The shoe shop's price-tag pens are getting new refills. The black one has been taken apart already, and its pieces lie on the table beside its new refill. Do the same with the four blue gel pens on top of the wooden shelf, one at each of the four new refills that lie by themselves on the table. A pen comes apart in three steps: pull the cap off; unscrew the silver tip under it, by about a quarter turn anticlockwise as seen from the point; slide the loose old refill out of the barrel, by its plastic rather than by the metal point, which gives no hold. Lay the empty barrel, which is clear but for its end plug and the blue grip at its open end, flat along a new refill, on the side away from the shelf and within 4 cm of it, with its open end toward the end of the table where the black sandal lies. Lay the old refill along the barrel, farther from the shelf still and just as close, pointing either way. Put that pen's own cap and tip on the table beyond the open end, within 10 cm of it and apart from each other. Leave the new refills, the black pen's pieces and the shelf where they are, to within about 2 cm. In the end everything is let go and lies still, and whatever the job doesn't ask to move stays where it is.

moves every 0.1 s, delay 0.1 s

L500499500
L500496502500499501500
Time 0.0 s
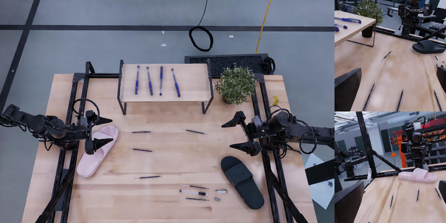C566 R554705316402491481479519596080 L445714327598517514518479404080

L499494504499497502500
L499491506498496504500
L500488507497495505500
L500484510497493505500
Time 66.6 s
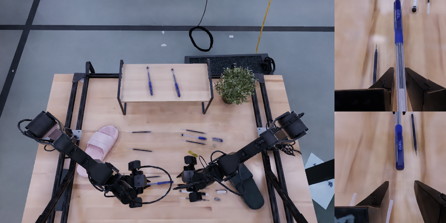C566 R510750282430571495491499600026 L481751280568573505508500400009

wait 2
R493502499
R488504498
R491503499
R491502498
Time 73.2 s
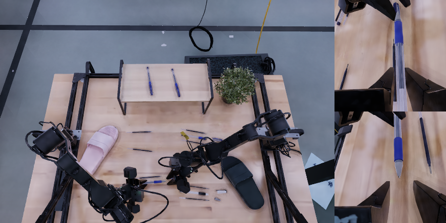C566 R499752281432562461493548588024 L477751281565564540508548412009

R491498498
R492499499
R493499499
R496500500
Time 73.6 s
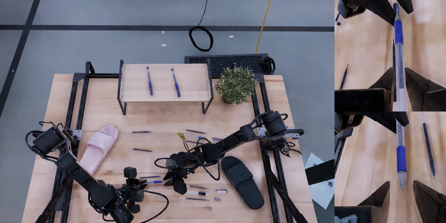C566 R496752281432562461493548588024 L477750281565564540508547412009

hold
R499499500500500500476
R499500499500500500476
R499499499500500500487
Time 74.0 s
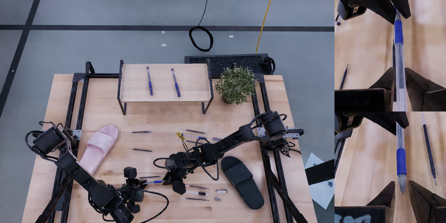C566 R495752280432562461494548588011 L477750281565564540508548412009

R499499500500500500493
R500499500508501501493 L500500500492500500492
R500500501517501501493 L500500500484500499492
R500500501521501502493 L500500500480500498492
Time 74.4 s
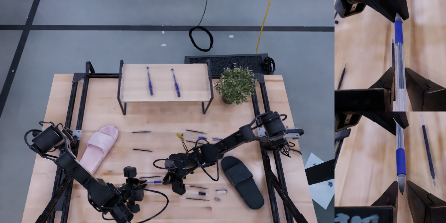C566 R495752281432565466494542591008 L477751281565567536508541409009

R500499501521500502493 L499501500480501498492
R501501501520500502493 L500500500479501498492
R500500501520501502493 L500500500479501498492
R501500500520501502493 L500500500480501499492
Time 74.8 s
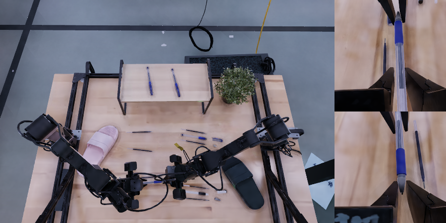C566 R495752282430570486493514599008 L477750281567572515508513401009

R500499500521501502493 L499500499480501499492
R501500500521500501493 L499500499479500498492
R500499500521500501493 L500501500479500498492
R500500500520501502493 L500500500480501498492
